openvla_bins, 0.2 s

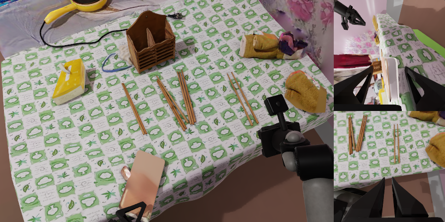R 264 60 759, -16 -11 98, 96 -25 13, 17. L -72 274 754, 64 -52 57, -17 62 76, 77. Camera 809, 0 -47 -88

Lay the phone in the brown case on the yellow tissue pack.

128 128 128 128 128 128 50 128 127 128 127 129 128 211
